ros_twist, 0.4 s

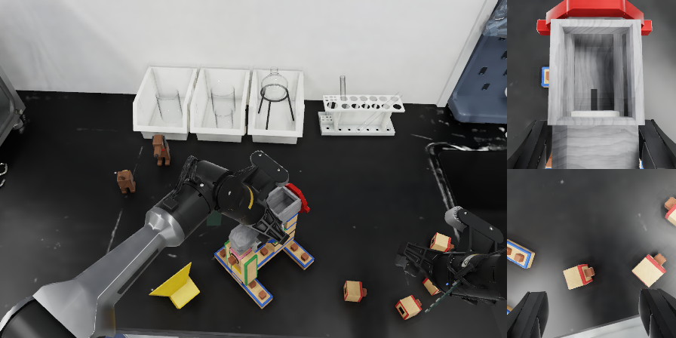R 284 -249 177, 43 18 -88, -30 -89 -33, 56. L 379 23 175, 33 -35 -88, -71 -70 1, 52. Camera -1 24 766, 65 3 -76, 5 -100 0

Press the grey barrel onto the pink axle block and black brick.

right_twist: {linear: {x: 0.000, y: 0.000, z: 0.000}, angular: {x: 0.00, y: 0.00, z: 0.00}}
right_gripper: {position: 0.056}
left_twist: {linear: {x: -0.006, y: -0.003, z: -0.003}, angular: {x: 0.00, y: 0.02, z: 0.01}}
left_gripper: {position: 0.011}
